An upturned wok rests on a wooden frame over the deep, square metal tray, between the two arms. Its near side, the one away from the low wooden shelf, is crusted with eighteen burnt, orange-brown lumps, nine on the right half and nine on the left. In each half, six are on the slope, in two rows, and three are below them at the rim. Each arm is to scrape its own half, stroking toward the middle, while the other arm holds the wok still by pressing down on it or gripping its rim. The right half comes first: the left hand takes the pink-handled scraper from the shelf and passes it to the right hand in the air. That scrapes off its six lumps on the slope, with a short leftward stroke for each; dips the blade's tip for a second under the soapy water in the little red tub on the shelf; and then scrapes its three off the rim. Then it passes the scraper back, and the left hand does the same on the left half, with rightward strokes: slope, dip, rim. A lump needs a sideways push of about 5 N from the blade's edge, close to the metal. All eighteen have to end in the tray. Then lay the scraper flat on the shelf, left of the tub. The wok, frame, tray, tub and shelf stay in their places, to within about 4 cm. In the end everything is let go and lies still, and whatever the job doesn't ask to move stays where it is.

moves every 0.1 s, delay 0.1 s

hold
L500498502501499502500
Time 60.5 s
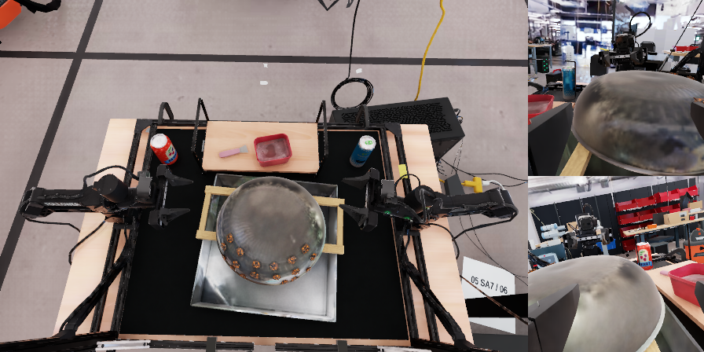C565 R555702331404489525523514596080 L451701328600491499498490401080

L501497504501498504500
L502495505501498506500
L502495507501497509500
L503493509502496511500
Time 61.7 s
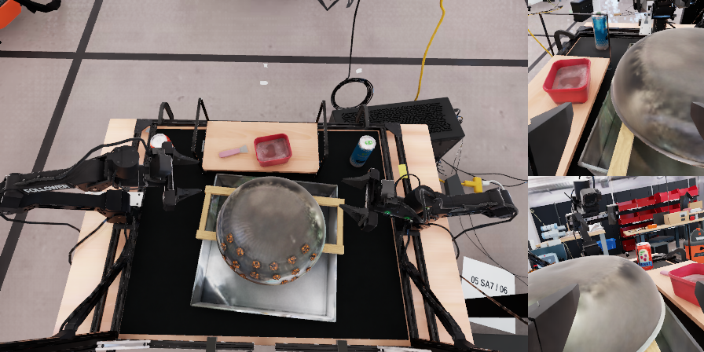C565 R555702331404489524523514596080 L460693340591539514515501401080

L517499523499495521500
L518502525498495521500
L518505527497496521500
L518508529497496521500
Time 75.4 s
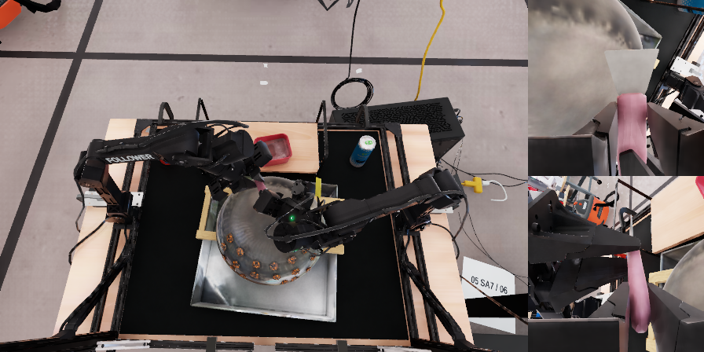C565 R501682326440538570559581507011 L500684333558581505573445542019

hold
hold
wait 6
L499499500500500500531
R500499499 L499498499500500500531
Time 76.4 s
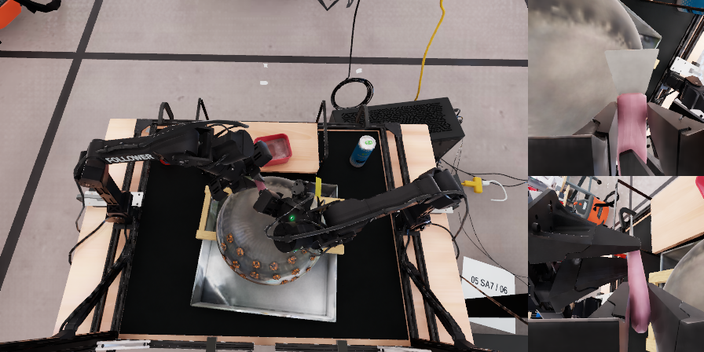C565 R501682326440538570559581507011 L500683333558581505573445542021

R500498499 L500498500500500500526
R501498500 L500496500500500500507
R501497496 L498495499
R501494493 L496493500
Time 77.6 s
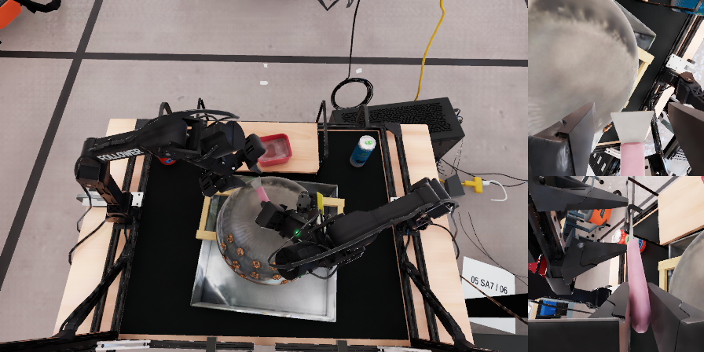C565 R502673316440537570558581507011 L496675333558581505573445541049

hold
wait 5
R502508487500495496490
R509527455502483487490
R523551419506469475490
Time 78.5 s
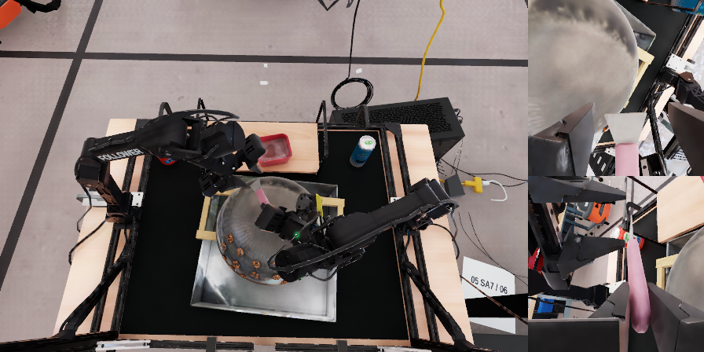C565 R503675312438540568561579510011 L496675333558581505573445541049

R541568399510460468490
R557569403512458468490
R561559424512463473490
R545539455508476482490
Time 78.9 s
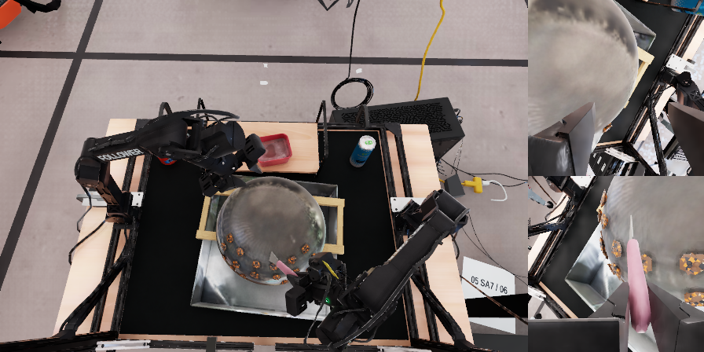C565 R519700274431562538571546554011 L496675333558581505573445541049

R519516483503490493490
R504503498
hold
hold
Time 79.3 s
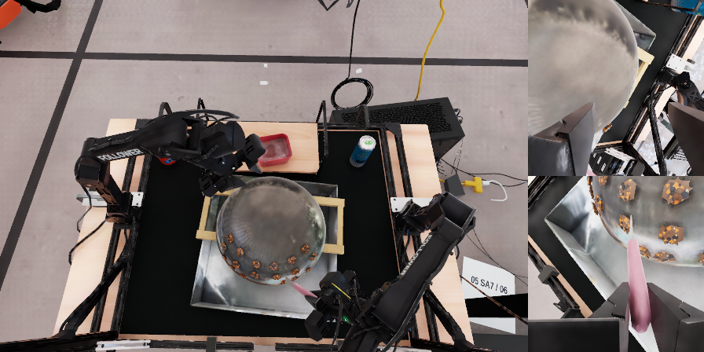C565 R526707266433568530566536565011 L496675333558581505573445541049

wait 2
L501506499501499501500
L506521494504498502500
L510540488508498504500
L511553484511497505500
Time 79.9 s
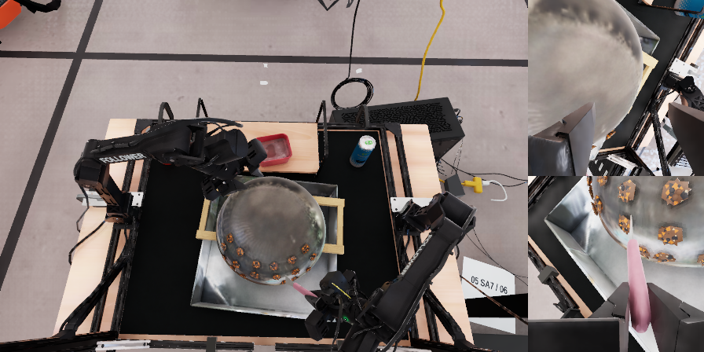C565 R526707266433568530566536566011 L497681331556582509573445540049

L506555484511497504500
L501548485510498503500
L499531490507499502500
L500512496503499500500
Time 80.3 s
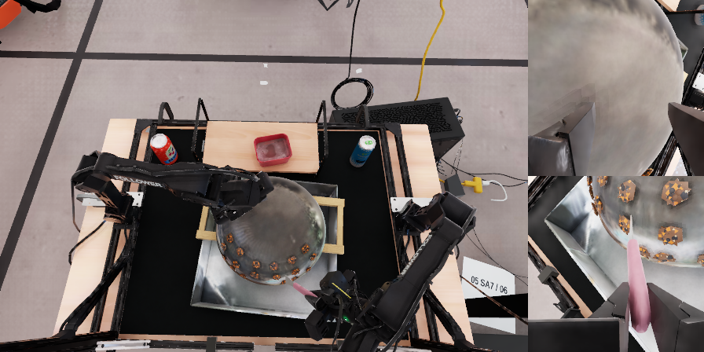C565 R526707266433568530566536566011 L499700325552583522575444535049

L500502500
hold
hold
hold
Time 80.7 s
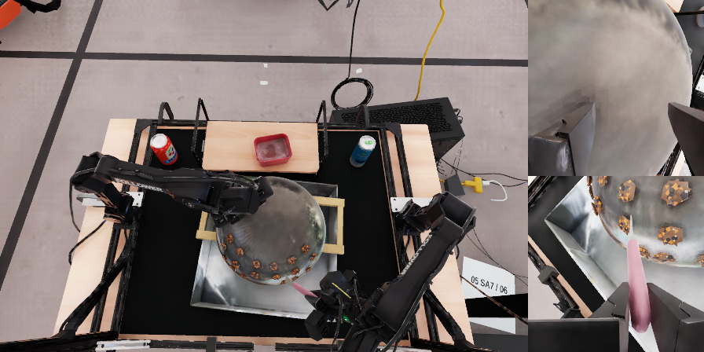C565 R526707266433568530566536566011 L498702324552582524575443534049

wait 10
L500503500
L501508500
L501510499
L501506499
L500504500
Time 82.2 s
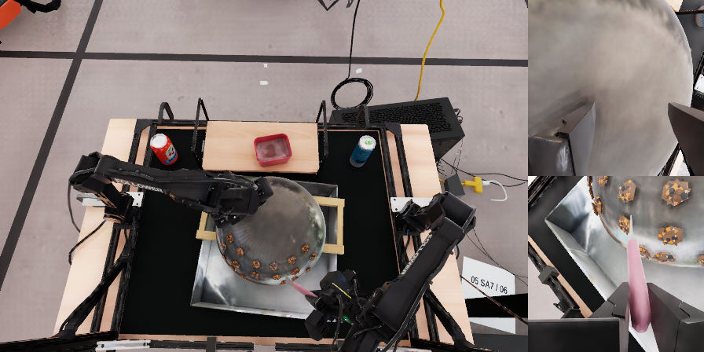C565 R526707266433568530566536566011 L499703324553581524574442534049

L499504501
L499504500
L500504500
L499504501
L499504500
L500505500
L500505500
L499504500
L500504500
L500503500
R500505503 L500504500
R500510506 L500504500
R500510507 L499504500
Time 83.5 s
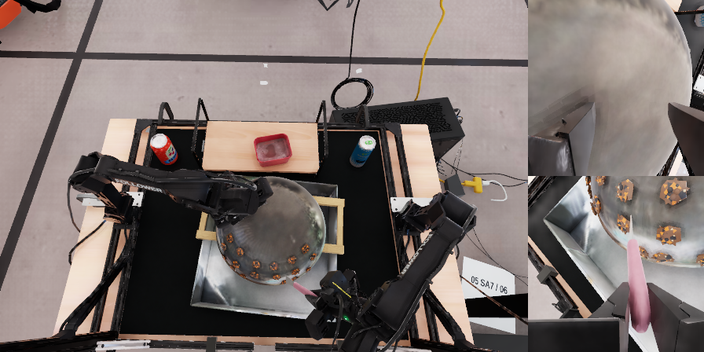C565 R527708267433568530566536566011 L499703324553581524573441534049

R498508507500499499490 L499504500
R497509509 L500504500
R498508508 L500503500
R495503504 L500504500
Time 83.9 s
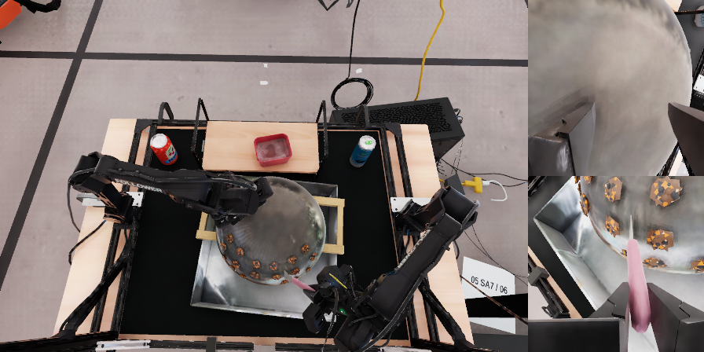C565 R526712270434569530566535566011 L499703324553581524573441534049

R492501500 L499505500
R489500499 L499504500
R489500499 L500504500
R489500499 L500504499
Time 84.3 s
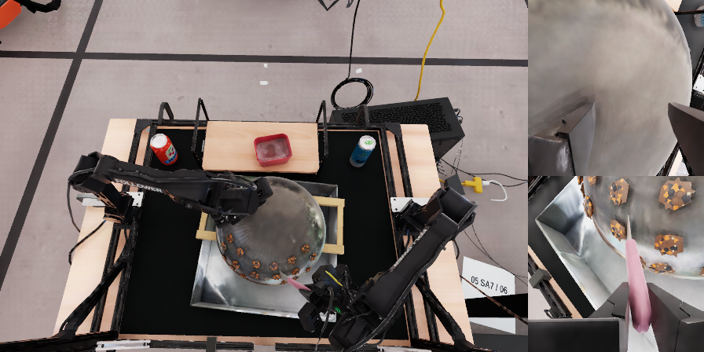C565 R523712270433569529566536566011 L499703324553581524573441534049

R489500499 L500503500
R497488496494501499490 L500504500
R506477493487501498490 L500504500
R512473503483501498490 L499505500
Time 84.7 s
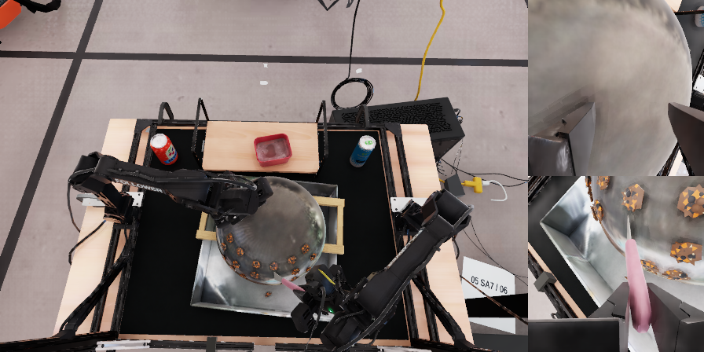C565 R520710269434571527567538564011 L499703324553581524573441534049

R514475516482500498490 L500504500
R507489519487500498490 L499504500
R501499516491500498490 L500504501
R498505513493500499490 L500504500
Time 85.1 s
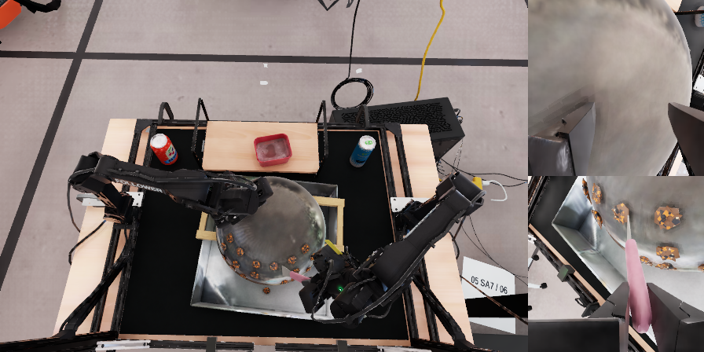C565 R524702274436576512569549554011 L499703324553581524573441534049

R498504513492500499490 L499504500
R499502509495500499490 L500504499
R496501503 L500505499
R492500499 L500505500
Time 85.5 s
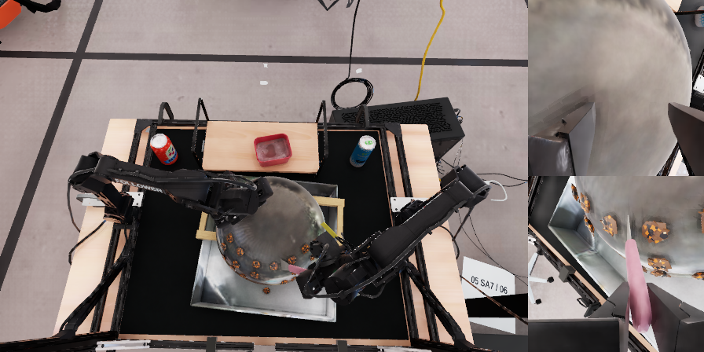C565 R524704278437578506569552550011 L499703324553581524573441534049

R490500498 L500504500
R489501499 L499504500
R489500499 L499504500
R489500499 L500504500
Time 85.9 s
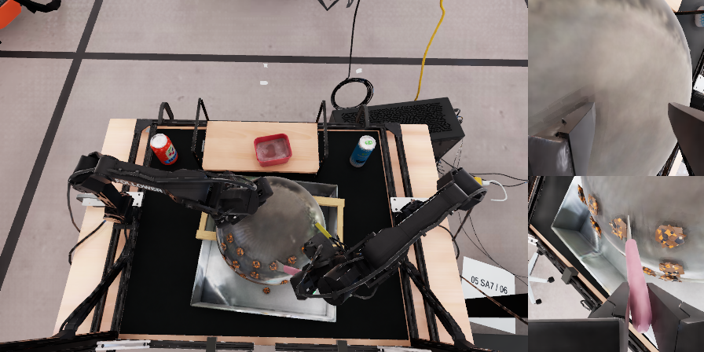C565 R520704278437578505569552550011 L499703324553581524573441534049

R498499498502499502490 L500504500
R507496495504496504490 L500504500
R512497493506495504490 L499504500
R510496494505496503490 L499503499
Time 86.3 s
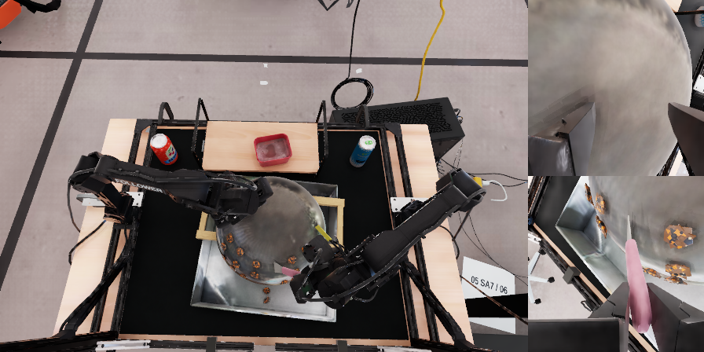C565 R521703276434575506565552556011 L499703324553581524573441534049

R511499498504497502490 L499504500
R513501499503497502490 L500504500
R514504499503496502490 L500504500
R514504499503497502490 L500505500
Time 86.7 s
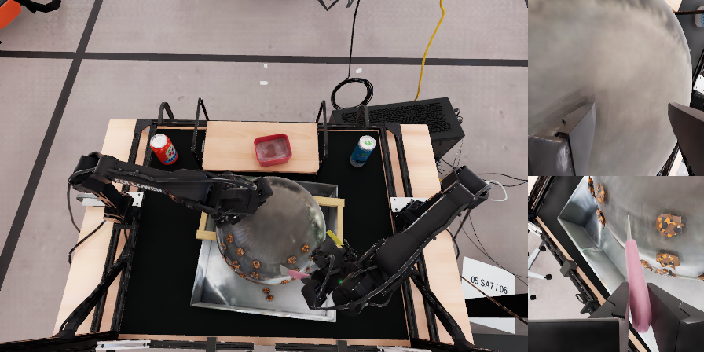C565 R525703275432573507561551560011 L499703324553581524573441534049

R510501499502498502490 L499505500
R509502501503498502490 L500504500
R511504500503497502490 L500504500
R513506501503497502490 L499504500
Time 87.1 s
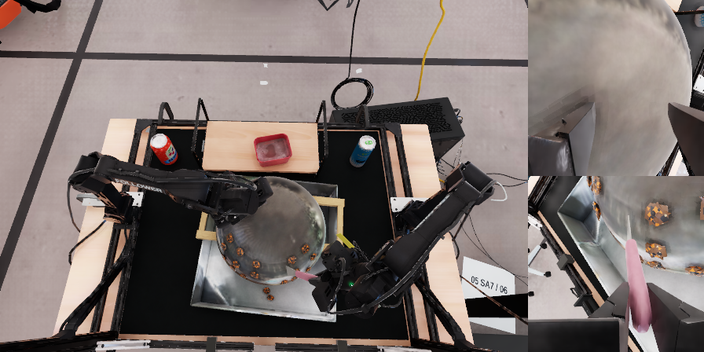C565 R529704275430571507558550565011 L499703324553581524573441534049

R513506501503497502490 L499504500
R509504501502498501490 L500504500
R509504502502498502490 L499504500
R510506502503497502490 L499504500
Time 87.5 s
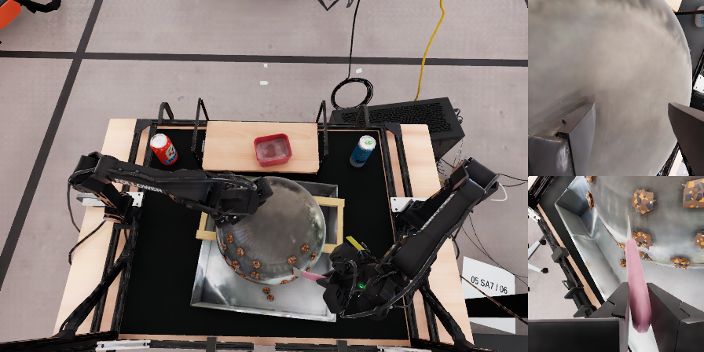C565 R534706275428569507554548569011 L499703324553581524573441534049

R512509503504497502490 L500504500
R511508503504497503490 L500504500
R509506502502498502490 L500504500
R505508505503497502490 L499504500
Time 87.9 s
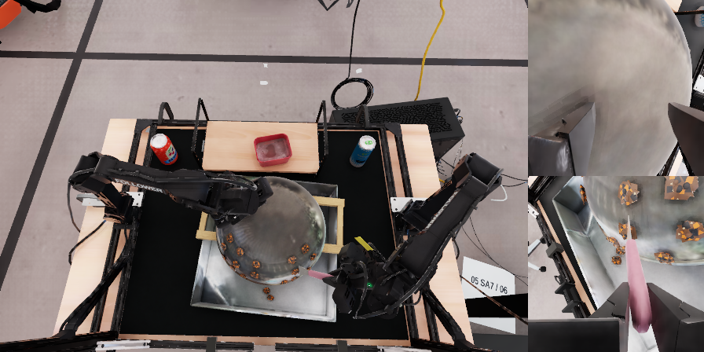C565 R538709276426567507549546574011 L499703324553581524573441534049

R503510508504496503490 L499503501
R502512508505495503490 L500504500
R502511508505495503490 L500504500
R502507506504497503490 L500504500
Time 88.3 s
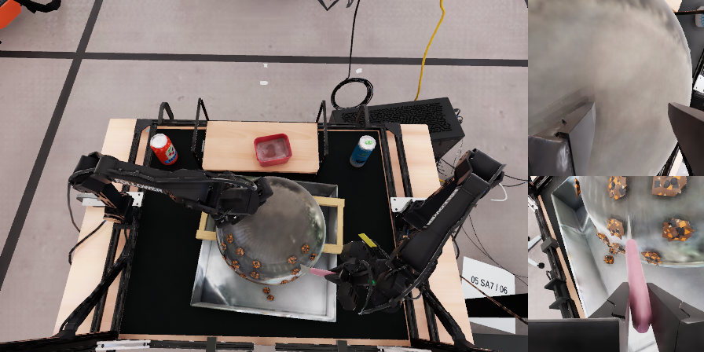C565 R540713279423564506542543580011 L499703324553581524573441534049

R497503501 L499504500
R492500497 L500504500
R490499496 L500505500
R490499496 L499505500
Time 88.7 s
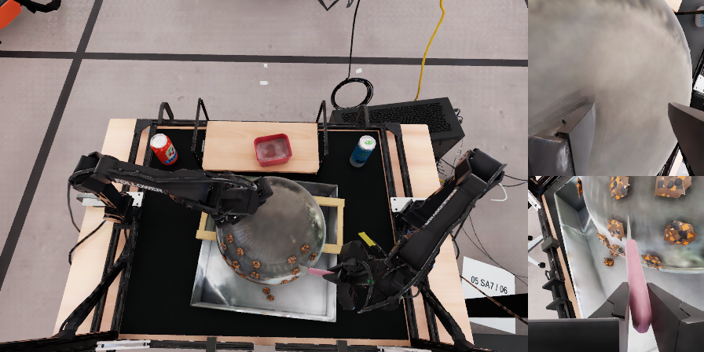C565 R538714278422562506540543581012 L499703324553581524573441534049

R491499496 L499504499
R491499498 L499504500
R494499498 L499504500
R499495496 L499505500
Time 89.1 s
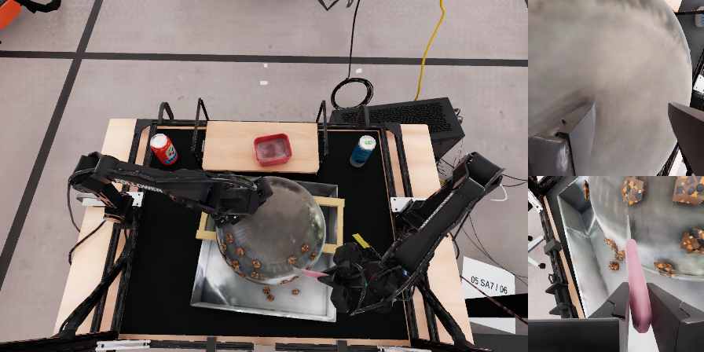C565 R534713277422562506540543581011 L499703324553581524573441534049

R503491493 L500504500
R504485492 L500504500
R504482491 L500504500
R502488495 L500504500
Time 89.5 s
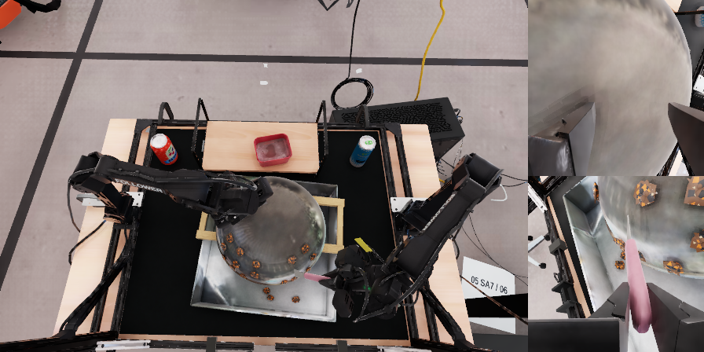C565 R535709274422562507541542581011 L499703324553581524573441534049

R501496499 L499504500
L499504500
L499504500
L500505500
L500504499
L499504500
L500504500
L500504500
L500503499
L500505500
R500498505497500497490 L500505500
R502494509493500496490 L499504500
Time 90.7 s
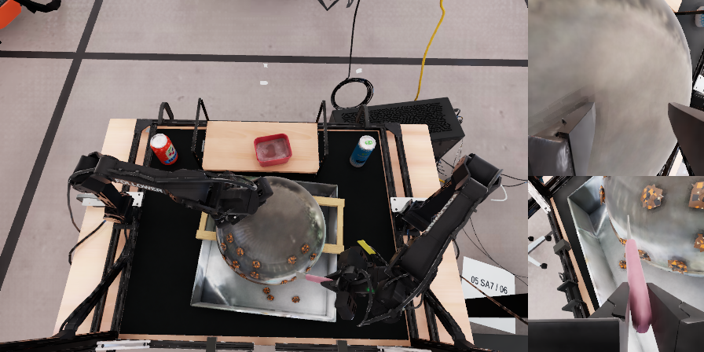C565 R536707274422563506541543580011 L499703324553581524573441534049

R502492512492499495490 L499504500
R502495510493499496490 L499505500
R502496511494500496490 L500504500
R503497511494500496490 L500504500
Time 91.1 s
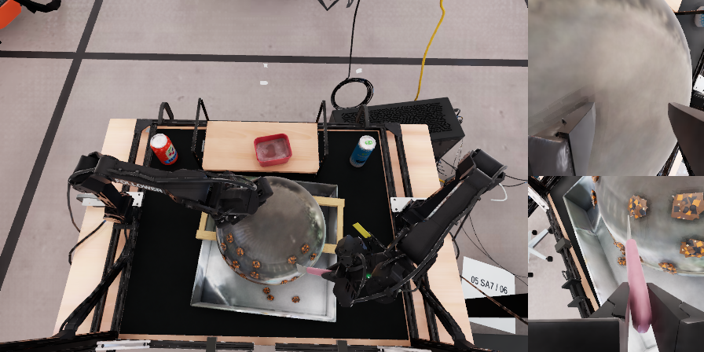C565 R537705278426567500544549576011 L499703324553581524573441534049

R502497514494500496490 L500504500
R502497512494499496490 L499504500
R500500512493499496490 L500504500
R498501513492499495490 L500504500
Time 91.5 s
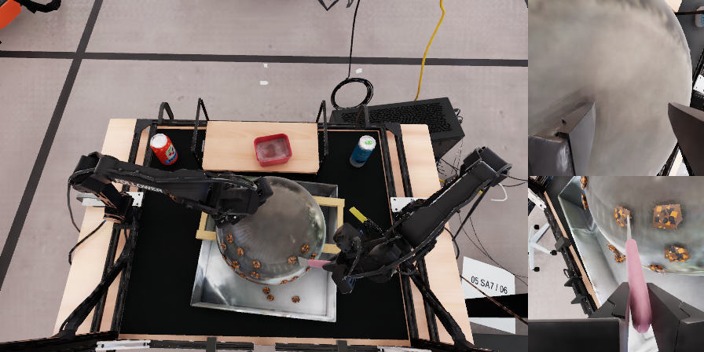C565 R537704283430571493547553571011 L499703324553581524573441534049

R496502513492500494490 L499503500
R497501509494500496490 L500504500
R495500502497500498490 L500504499
R493501498 L499504500
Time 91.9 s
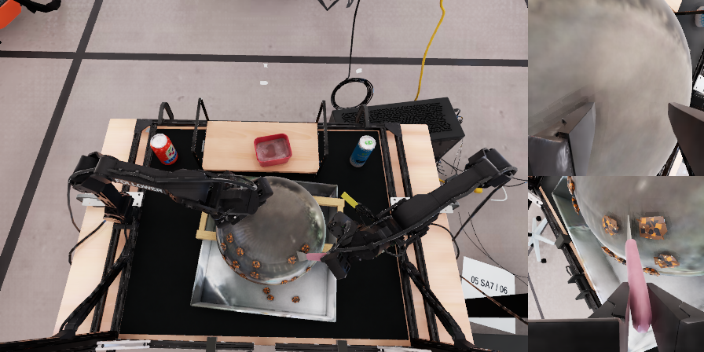C565 R536704287434574486550557565011 L499703324553581524573441534049

R491500496 L500505500
R491500496 L500504500
R490499496 L499504500
R489499497 L500504499
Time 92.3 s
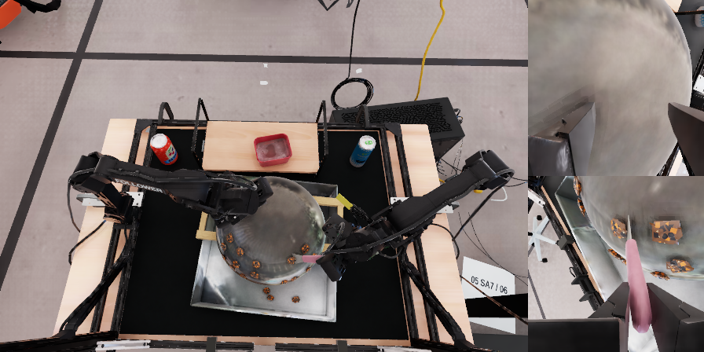C565 R533704285434574486550557565011 L499703324553581524573441534049

R499500498501498503490 L500504500
R510499499502496505490 L500504500
R515499499503495506490 L499504500
R513498499503496506490 L499505500
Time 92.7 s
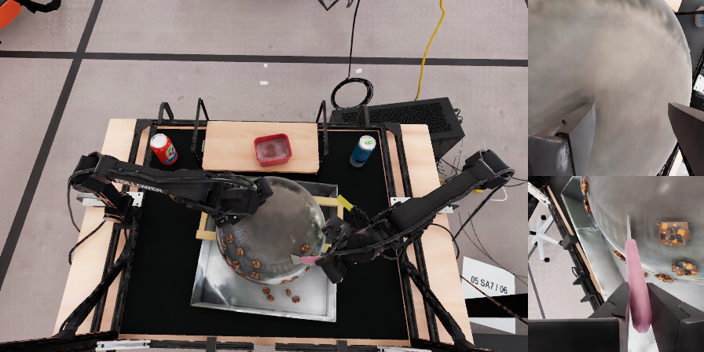C565 R534703285431571485544558568011 L499703324553581524573441534049

R512500502502497505490 L499504500
R513503504502497504490 L500504500
R514505505502497503490 L500504500
R513505504502497504490 L500504500
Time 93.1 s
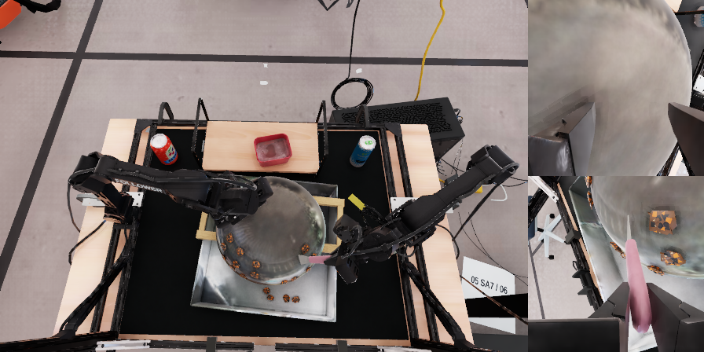C565 R539704285428567484538558572011 L499703324553581524573441534049

R510503503501498503490 L500504500
R510505504502498503490 L499504500
R511505505502497503490 L499505500
R512508506502497503490 L500504500
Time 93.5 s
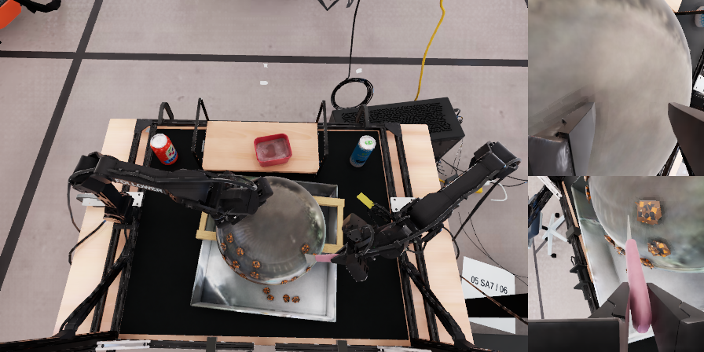C565 R544706287425564483532558575011 L499703324553581524573441534049

R512506505501497504490 L499504500
R510505504501498503490 L499504500
R509506505502498503490 L499505500
R508507506502498503490 L500505500
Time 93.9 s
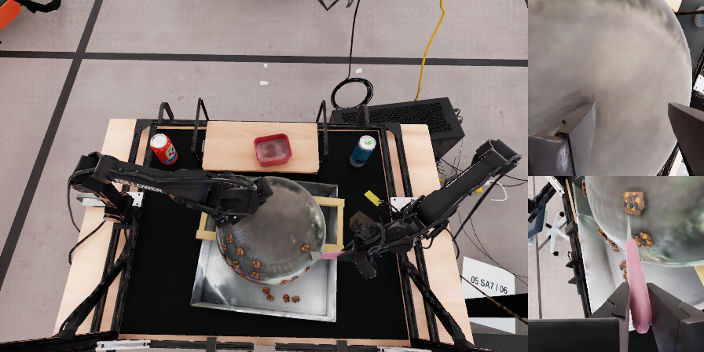C565 R548707289423561481528558576011 L499703324553581524573441534049

R509510507502497503490 L500504500
R509509507501497504490 L500504500
R509508506501497504490 L500504500
R505509506502497504490 L500504500
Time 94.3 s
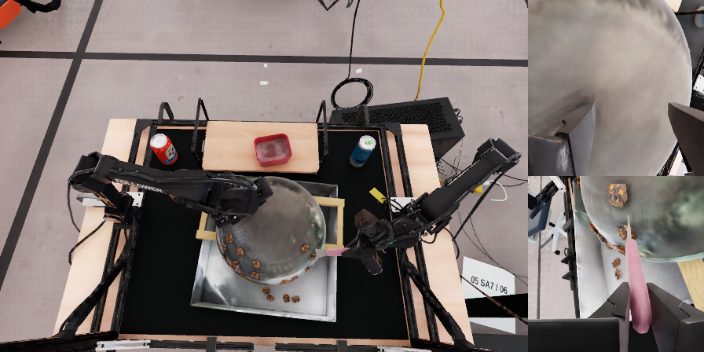C565 R551711291421558480522558579011 L499703324553581524573441534049

R501512507503496504490 L499504499
R500512508503496505490 L499504500
R500512507503496505490 L499504500
R500511506502497505490 L500505500
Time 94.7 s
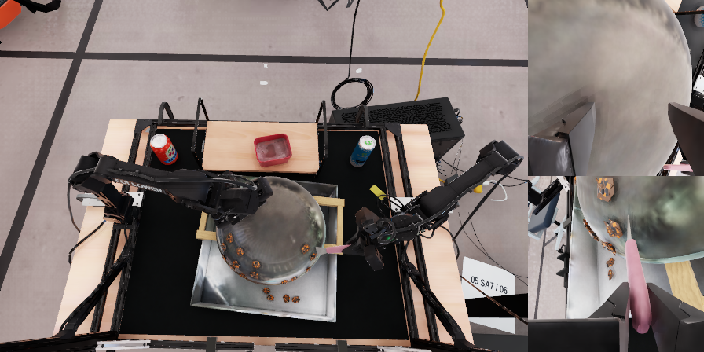C565 R552715294419554477514556582011 L499703324553581524573441534049

R496504501501498503490 L500505500
R494500496 L499504500
R493497494 L499504500
R493498494 L499505500
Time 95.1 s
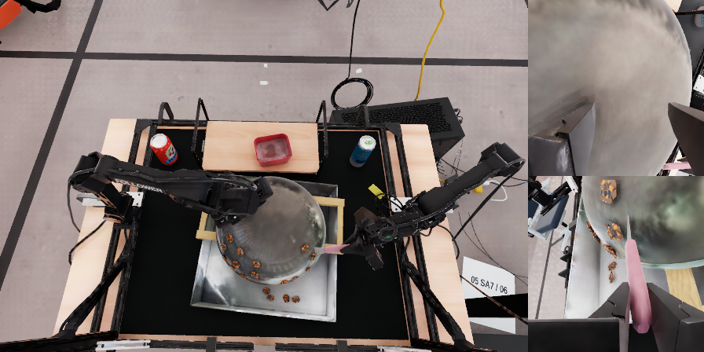C565 R551715294417550475509556582011 L499703324553581524573441534049

R492497494 L500504500
R491496493 L500505499
R501486496496500496490 L500503500
R511476498493500490490 L500504500
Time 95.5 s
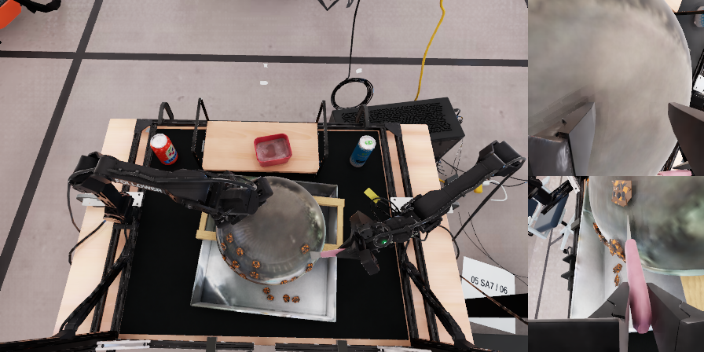C565 R548713291418551475511557582011 L499703324553581524573441534049

R508472510491500486490 L500504500
R502476520490499485490 L499503499
R494487518492499489490 L500504500
R491499511495499492490 L500504500
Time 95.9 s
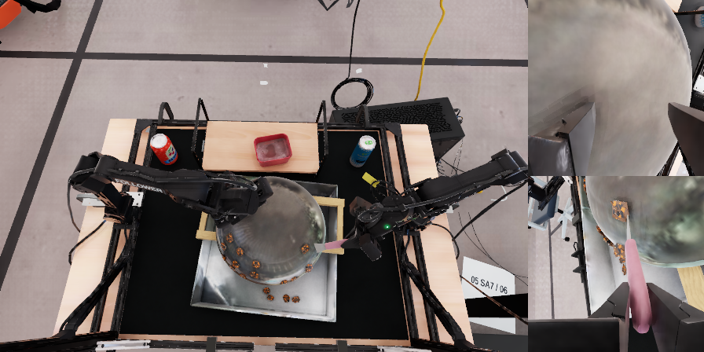C565 R550705296428561468522564574011 L499703324553581524573441534049

R489504508497500493490 L499503500
R489503508496500494490 L499505500
R490502501498499496490 L500504500
R491499496 L500504500
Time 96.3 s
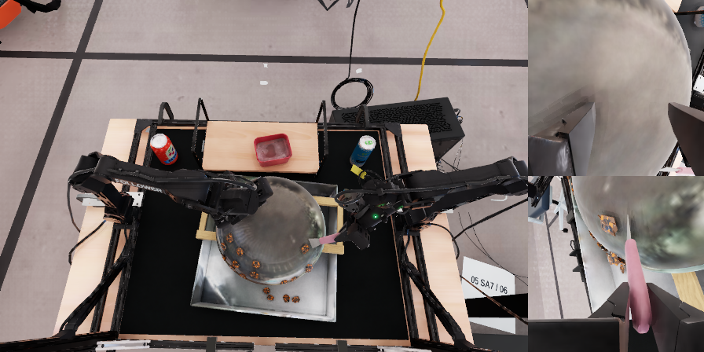C565 R546706299434566463527566570011 L499703324553581524573441534049

R492498494 L500504500
R492498494 L500503500
R492498494 L499504500
R491498494500501500490 L499505500
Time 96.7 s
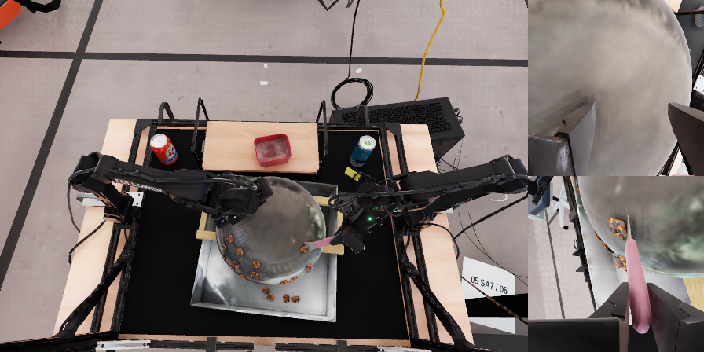C565 R543705297434566464527566570011 L499703324553581524573441534049

R496492496499501501490 L500504500
R502489498 L500504500
R506479503499500502490 L500504499
R507473505 L500504500
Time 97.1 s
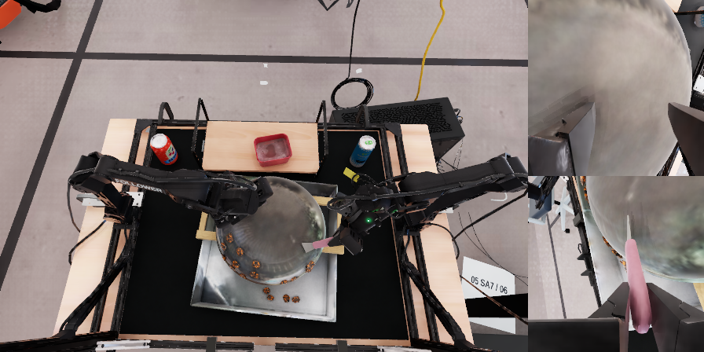C565 R542702296433565465528566570011 L499703324553581524573441534049

R507469507498499502490 L500504500
R507470507 L500504500
R505482505 L499504499
R502494501 L499504500
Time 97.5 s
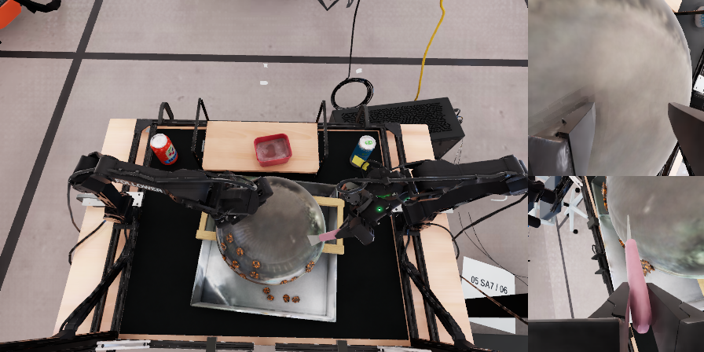C565 R544691298432563463526568568011 L499703324553581524573441534049

L500504500
L500504500
L500505500
L499504500
L499504500
L499504500
L500504499
L500505500
L500504500
R498499501 L499504500
R493497506501501499490 L499504500
R485496512503502498490 L499504500
R478494518505503496490 L500504500
